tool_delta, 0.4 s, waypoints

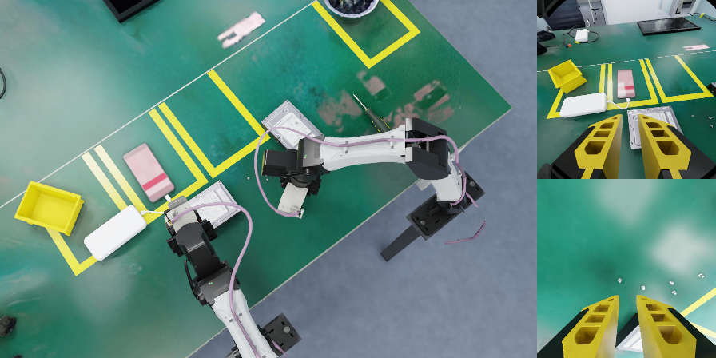R 74 1366 418, -8 100 3, -95 -9 29, 21. L -200 1239 306, -44 52 73, 86 0 51, 20. Camera 1413, 0 95 30, 100 0 0

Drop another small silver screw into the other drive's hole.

R502496505503499497499 L501499500499499500501
